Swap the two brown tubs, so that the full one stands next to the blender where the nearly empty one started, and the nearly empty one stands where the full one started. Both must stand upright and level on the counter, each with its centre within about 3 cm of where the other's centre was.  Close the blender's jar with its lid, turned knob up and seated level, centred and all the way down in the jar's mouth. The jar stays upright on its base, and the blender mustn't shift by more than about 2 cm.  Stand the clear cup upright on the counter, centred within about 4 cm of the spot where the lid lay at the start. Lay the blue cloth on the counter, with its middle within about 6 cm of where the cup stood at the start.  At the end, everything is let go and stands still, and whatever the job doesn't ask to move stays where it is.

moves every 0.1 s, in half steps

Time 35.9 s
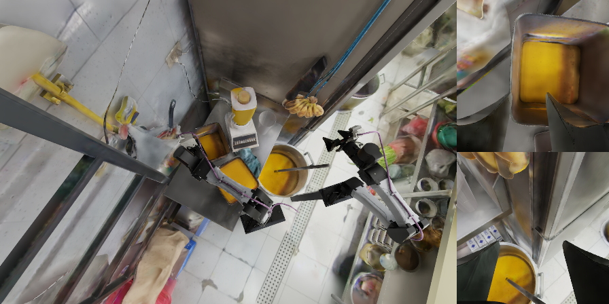C574 R623735341460525588591501541084 L457743324478565572591487539044

L474498503508504499500
L474498503506504499500
L474498503506504499500
L474500503506504499500
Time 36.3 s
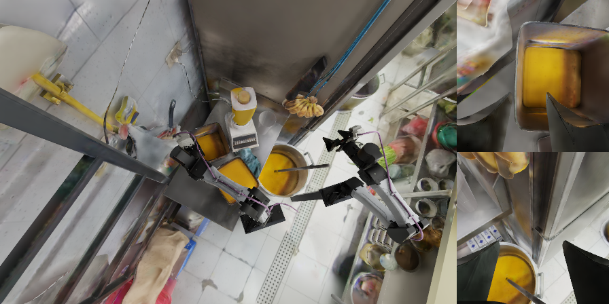C574 R623735341460525588591501541084 L454742325479564574592486538044

L479502498506504497500
L485502497
L491502496
L493502495
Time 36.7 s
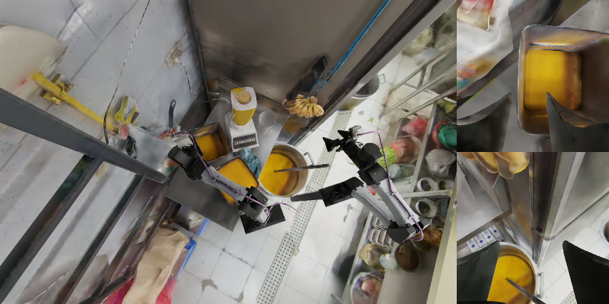C574 R623735341460525588591501541084 L453742325480563575592485537044

L493502493
L493504493
L493504495
L495502497
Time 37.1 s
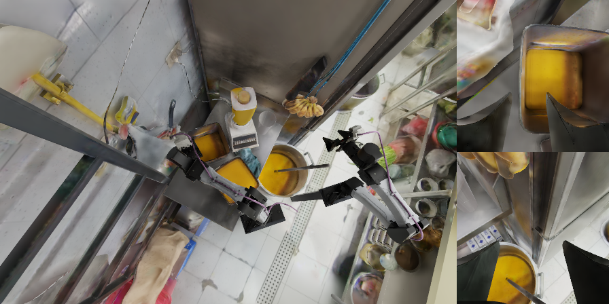C574 R623735341460525588591501541084 L452742325481562576592484536044

L498500498
hold
hold
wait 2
L496520509
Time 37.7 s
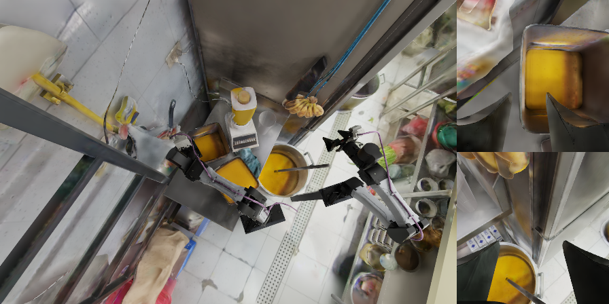C574 R623735341460525588591501541084 L452742325481562576592484536044

L489542520498502500500
L487562529498502500495
L493572528497504496495
L502560520
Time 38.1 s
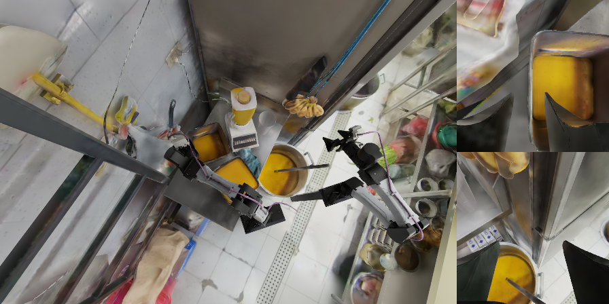C574 R623735341460525588591501541084 L447747328480560577592486536040

L509556519495504495495
L512552520495504497495
L514552520495504497500
L515550518495504497500
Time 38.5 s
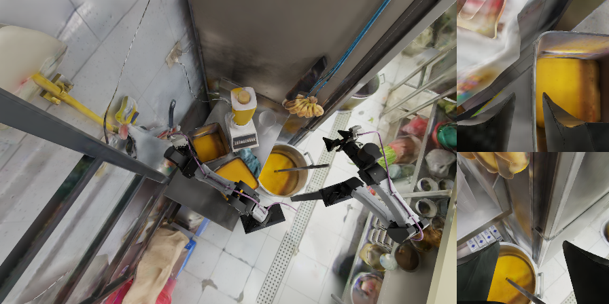C574 R623735341460525588591501541084 L445753330480560577593486535035

L519542513495504495500
L518540511495504495487
L519538513495504497487
L517540515497504496493
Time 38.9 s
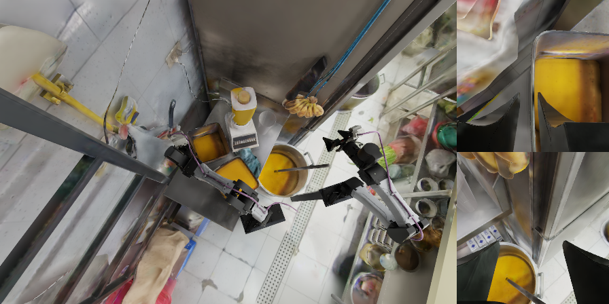C574 R623735341460525588591501541084 L446755331482560578593485534022

L512544512
L514546508495500495500
L515542503493500495500
L514538501493498495500
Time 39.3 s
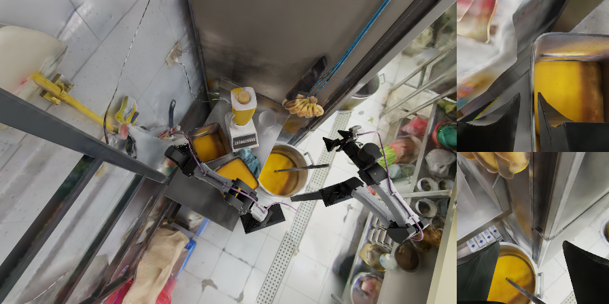C574 R623735341460525588591501541084 L445757333483560578593485532023

L514534501493498497500
L514534499493498497500
L514532499493498495500
L514530499493498495500
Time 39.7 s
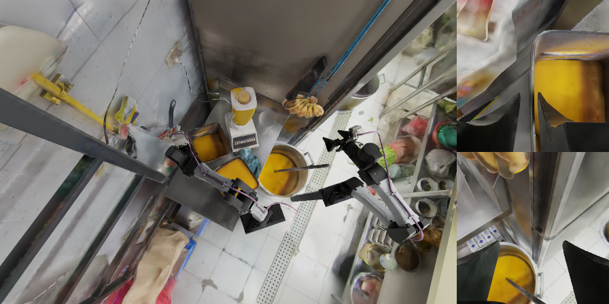C574 R623735341460525588591501541084 L446758332482560578593485533023

L511524502493498497500
L509516503
L504506501
hold
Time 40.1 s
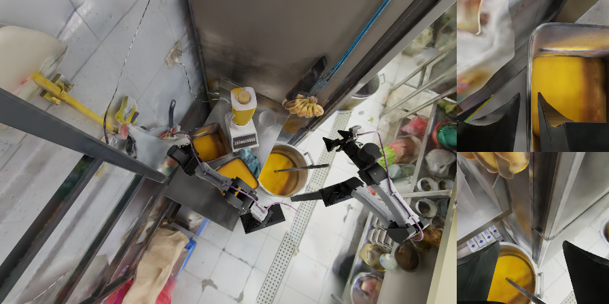C574 R623735341460525588591501541084 L447761333483563576593485534023

hold
hold
L500498502502500500478
L500498502502500500478
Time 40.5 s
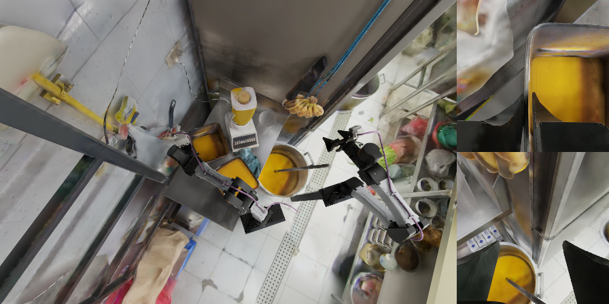C574 R623735341460525588591501541084 L447761333483562576593485533007

L500498500500500500492
hold
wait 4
L500468498
L500436498
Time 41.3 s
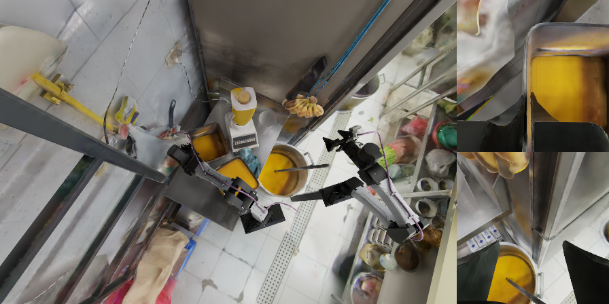C574 R623735341460525588591501541084 L448761332483564575593485534005

L496400501
L492370510509502504496
L487328519518504511496
L485334529525506516496
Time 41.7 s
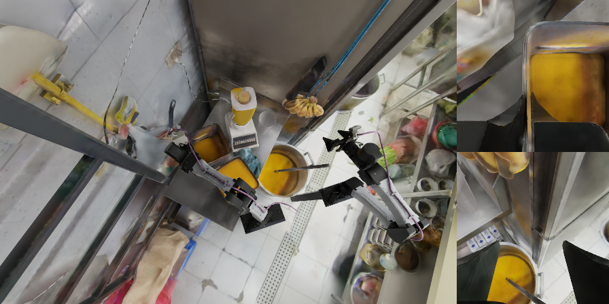C574 R623735341460525588591501541084 L449757328486574566591483539005

L488356535531508517496
L494344525529510513496
L502316510526508508496
L497320515529510513496
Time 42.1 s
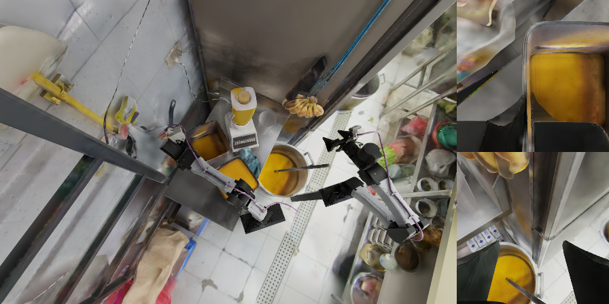C574 R623735341460525588591501541084 L448743328486574566591483539005

L490348522534508520496
L496346513531508515496
L499348472524508508496
L498354478528508511496
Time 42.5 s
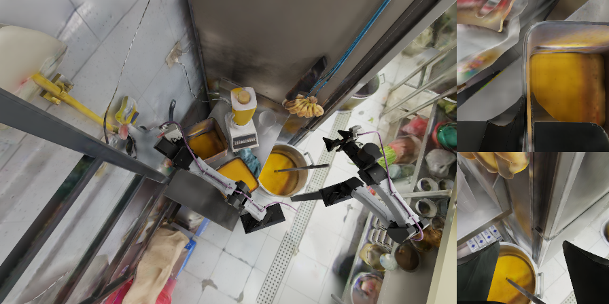C574 R623735341460525588591501541084 L445732325484574566590483540005

L482348458534506518496
L488378443529504515496
L495398436529506513496
L497414436527506513496
